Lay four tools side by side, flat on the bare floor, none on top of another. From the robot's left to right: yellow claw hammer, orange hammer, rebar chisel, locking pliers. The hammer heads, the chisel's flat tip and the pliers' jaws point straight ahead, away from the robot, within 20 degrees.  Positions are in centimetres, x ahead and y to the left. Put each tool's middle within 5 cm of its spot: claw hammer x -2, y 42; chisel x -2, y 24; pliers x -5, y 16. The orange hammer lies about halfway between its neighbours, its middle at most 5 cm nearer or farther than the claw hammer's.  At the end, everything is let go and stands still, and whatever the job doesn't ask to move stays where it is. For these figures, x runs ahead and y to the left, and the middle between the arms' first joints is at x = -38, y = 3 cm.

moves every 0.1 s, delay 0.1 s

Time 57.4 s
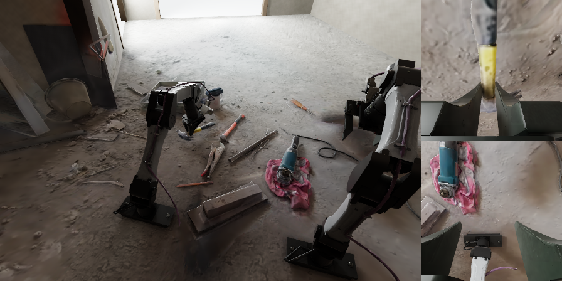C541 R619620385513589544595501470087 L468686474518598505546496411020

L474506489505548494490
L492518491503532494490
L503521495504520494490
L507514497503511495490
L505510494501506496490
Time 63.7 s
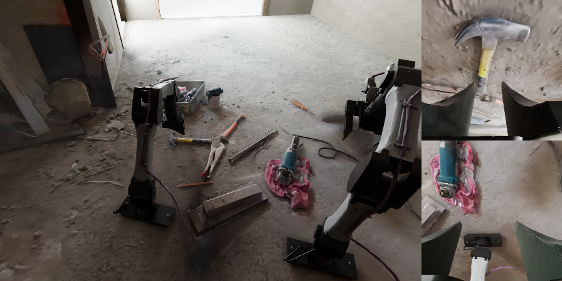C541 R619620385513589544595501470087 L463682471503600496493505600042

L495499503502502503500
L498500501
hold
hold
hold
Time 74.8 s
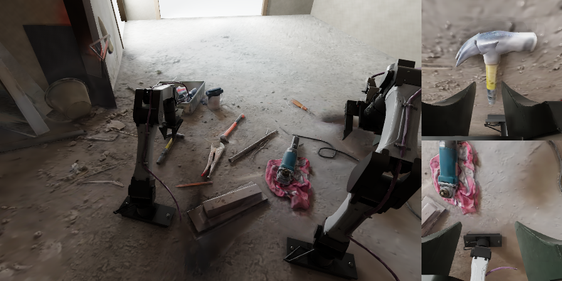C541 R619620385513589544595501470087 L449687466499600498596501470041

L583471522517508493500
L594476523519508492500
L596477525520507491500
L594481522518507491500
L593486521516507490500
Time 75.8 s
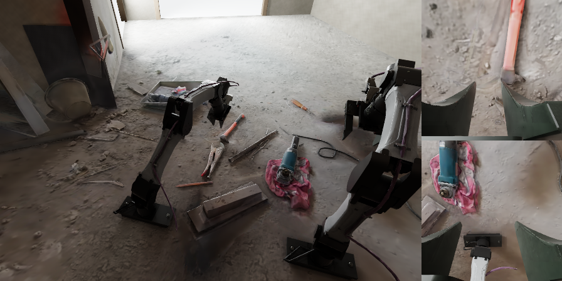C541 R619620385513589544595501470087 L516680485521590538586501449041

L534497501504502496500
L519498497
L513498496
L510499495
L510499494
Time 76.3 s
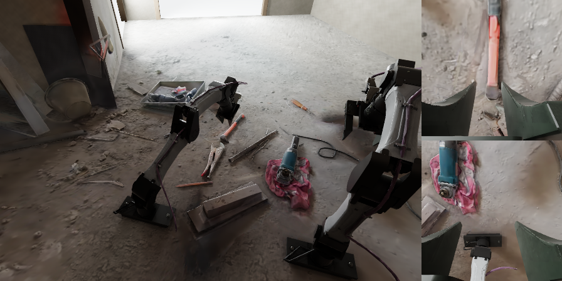C541 R619620385513589544595501470087 L522680487524588542586501448041

L510499494
L510499494
L509500495
L508501495
L505501496
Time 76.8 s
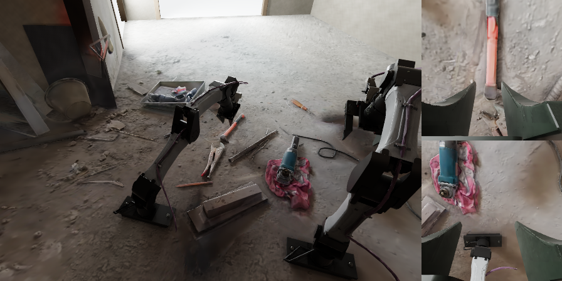C541 R619620385513589544595501470087 L524680486525588542586500448041

L502500498
hold
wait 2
L498504499500500500507
L497508498500500500507
L494515495
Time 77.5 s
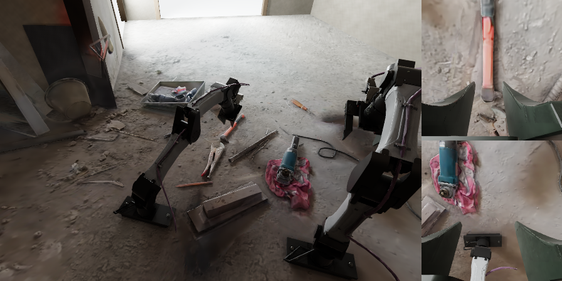C541 R619620385513589544595501470087 L524686485523589539585501448048

L495506497
L497498500504500497500
L499497502505500497500
L499494503504500497500
L498496501
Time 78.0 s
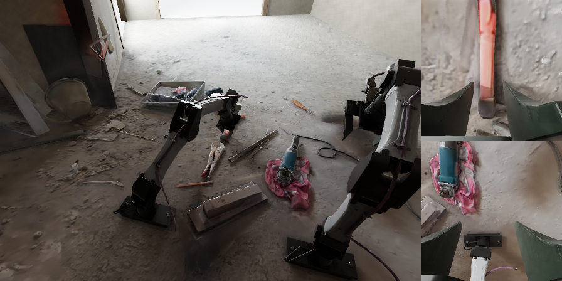C541 R619620385513589544595501470087 L524695484524588540585500448048

L497497500
L497498500
L497498499
L497498499
L497498499
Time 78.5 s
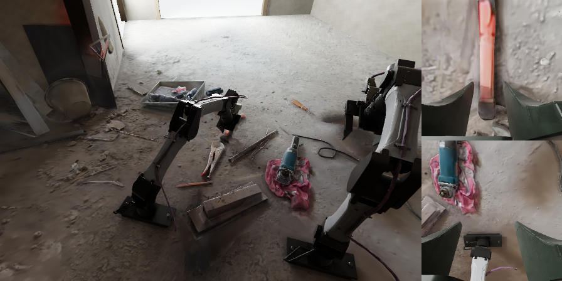C541 R619620385513589544595501470087 L524695484525588541585500448048

L497498499
L497498499
L497498499
L498498498
L499498498
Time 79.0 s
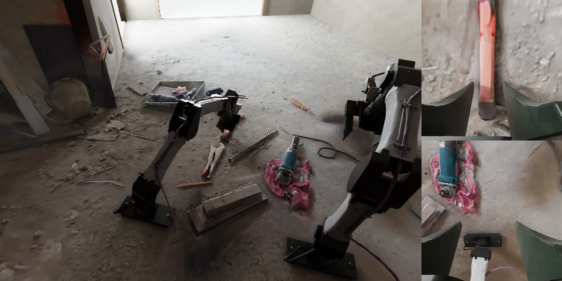C541 R619620385513589544595501470087 L524695484525587541585500448048

L499498499
L499498499
L499498499
L499498500
hold
hold
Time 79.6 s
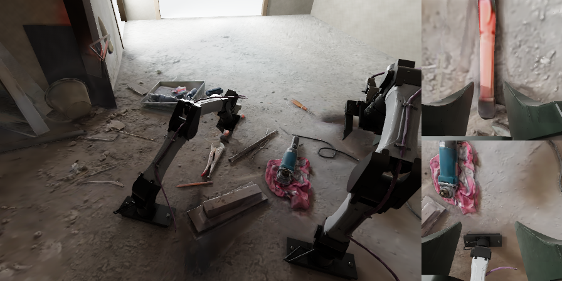C541 R619620385513589544595501470087 L523695484525588541585500448048

L500498501
hold
L500498500
L500498501
L500498501
L500498501501500500460
L500498501501500500460
L500498502501500500472
L501498501501500500479
L501499501501500500479
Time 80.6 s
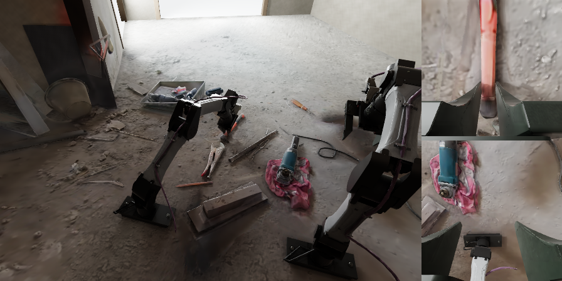C541 R619620385513589544595501470087 L523695484524588541585501448022

L502498501501500500479
L502491501
L502483501
L502469501
L505455505503500498490
L508452510505500496490
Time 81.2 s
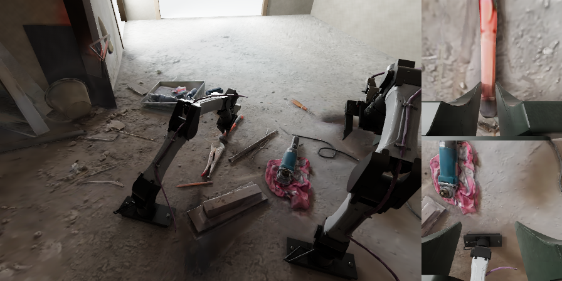C541 R619620385513589544595501470087 L521691480521591536585501448023

L510454514507500495490
L509472511505500496490
L507488508503500497490
L505500506
L504505504
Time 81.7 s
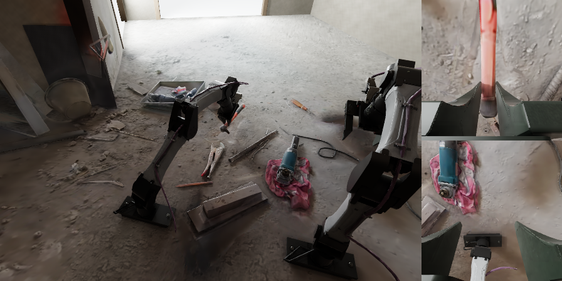C541 R619620385513589544595501470087 L522678483524588541585501448023

L504505505
L504505505
L503503505
L502500503
L502496503
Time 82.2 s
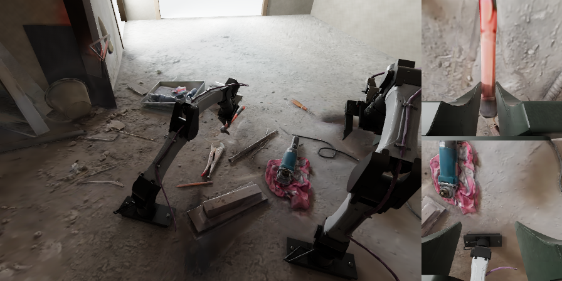C541 R619620385513589544595501470087 L523681483524588540585501448023

L502495502
L502497502
hold
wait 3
L495501498500506500490
L490501497500512500490
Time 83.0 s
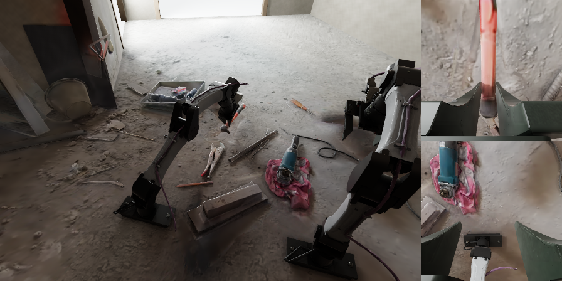C541 R619620385513589544595501470087 L524680485526587542585501447023

L471501491499529501490
L455488488501543501490
L448472491504554497490
L450464493507561494490
L456472488506564494490
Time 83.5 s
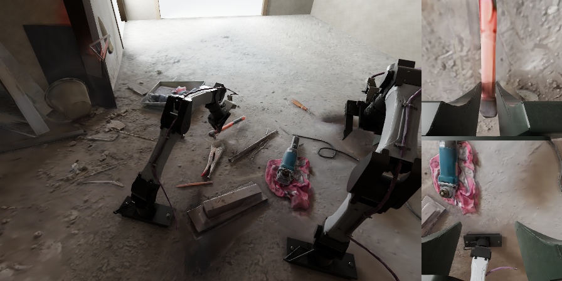C541 R619620385513589544595501470087 L506686482537591521554497416023

L462485483505565493490
L479500488506551492490
L495509500509537490490
L504522499506523493490
L504533491500514495490
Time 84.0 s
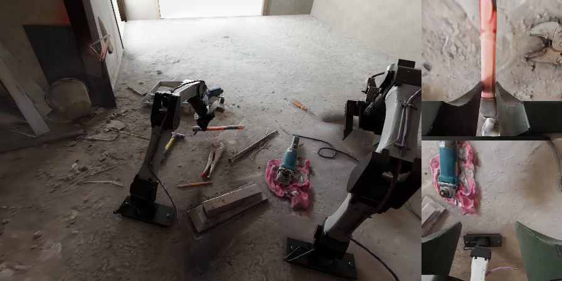C541 R619620385513589544595501470087 L495685481547588503501502400023

L502533487496508497490
L501528486495504498490
L500519488495503498490
L501514488495502498490
L501511489495502498490
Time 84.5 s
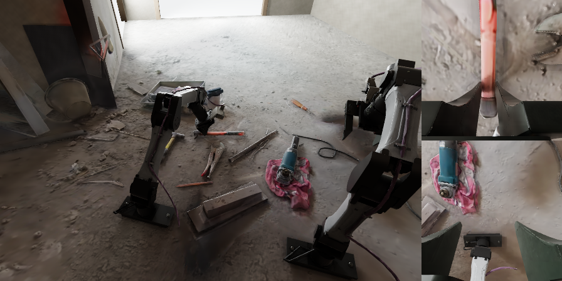C541 R619620385513589544595501470087 L495692481548588501496503400023

L501510489495502498490
L501510489495502498490
L501509489496502498490
L501508489496502497490
L501507490496501498490
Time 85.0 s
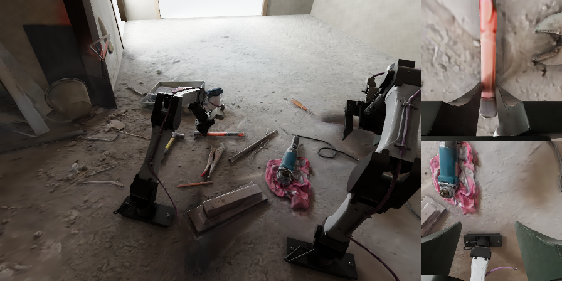C541 R619620385513589544595501470087 L495694479548588498495501400023

L501502495
L501501496
L501501496
L500501496
L501501496
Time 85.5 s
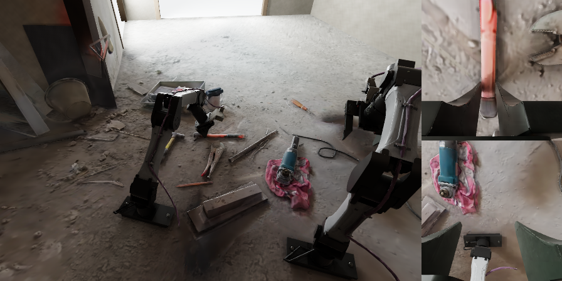C541 R619620385513589544595501470087 L495695479549587498494500400023

L500501497
L500500497
L500500497
L500500497
L500501497
L500501497
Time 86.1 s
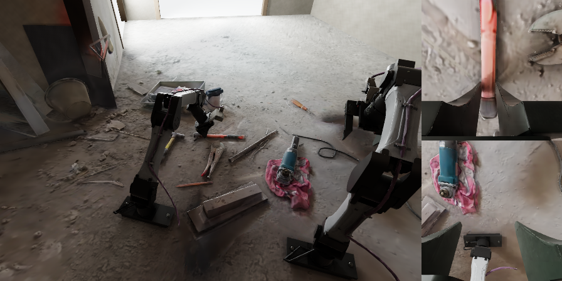C541 R619620385513589544595501470087 L495695479549587497494500400023

L500500498
hold
L500500499499499500522
L500500499499499500522
L500492500500500500518
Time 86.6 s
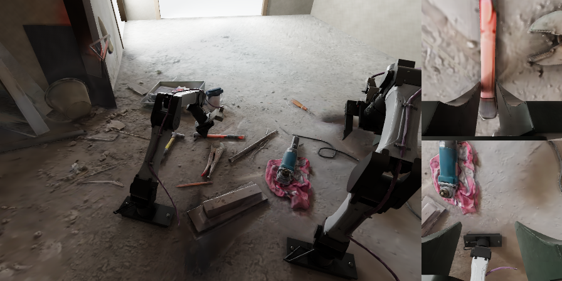C541 R619620385513589544595501470087 L495695477551586495496496400043

L498486505503501502500
L498473507504501502500
L498460510505501502500
L499457515508495502500
L501461519510490503500
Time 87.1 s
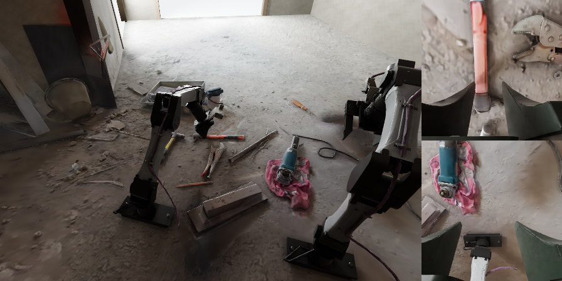C541 R619620385513589544595501470087 L495688474550586491498491400043

L498472516508476506500
L498476516508465509500
L496481510503450513500
L494485507499439515500
L491489508496431515500
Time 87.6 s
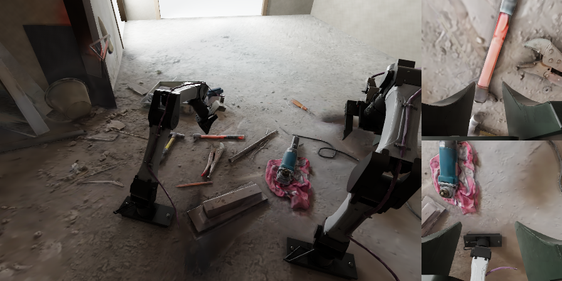C541 R619620385513589544595501470087 L496684476541590512540493409043

L488489511496425515500
L488487514496423513500
L490489519497422512500
L492499519496421511500
L493506517495422510500
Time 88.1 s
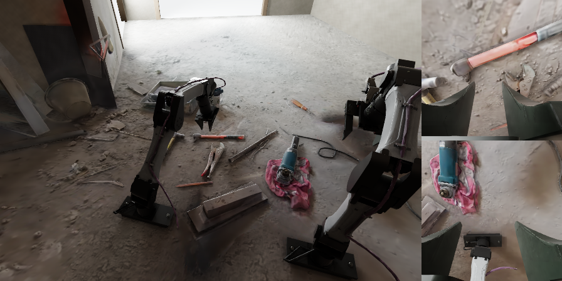C541 R619620385513589544595501470087 L495680473510598516597494478043

L495506519499422504500
L497504521504423500500
L495499518502423498500
L492498516498423497500
L491501519498427496500
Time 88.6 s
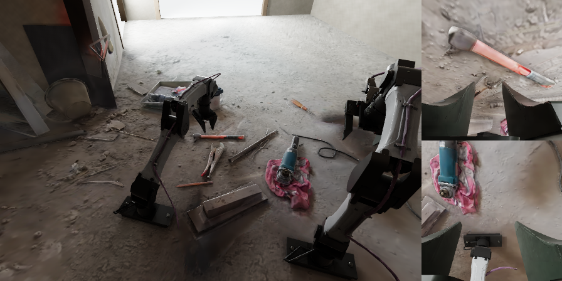C541 R619620385513589544595501470087 L497680473498600506574498567043

L492505518497431496500
L493506512496444498500
L495499512497455499500
L494495511500471501500
L493496514503481502500
